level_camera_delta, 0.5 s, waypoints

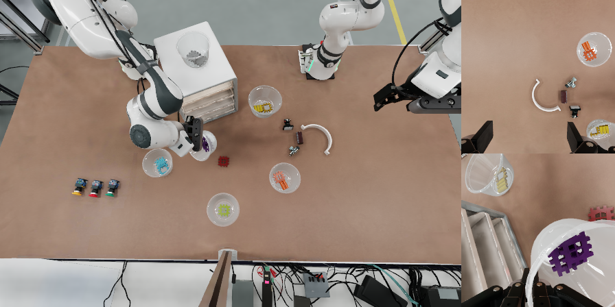R -157 856 385, 32 84 43, -6 47 -88, 8. L 458 565 319, 3 100 0, -100 3 2, 89. Camera 1050, -2 95 31, 100 2 0

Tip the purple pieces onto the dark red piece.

R582533503517496471499
